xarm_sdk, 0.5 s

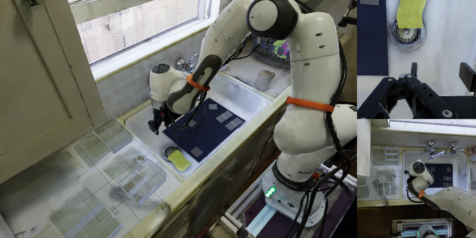R 535 150 46, 3 3 -100, -9 100 3, 61. Camera -49 565 868, 51 -46 -73, -67 -74 0
arm.set_servo_cartesian([534.5, 150.2, 46.4, 178.3, 2.0, -175.0])
arm.set_gripper_position(590)

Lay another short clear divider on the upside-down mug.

arm.set_servo_cartesian([511.9, 62.9, 21.6, 179.9, 2.6, -172.8])
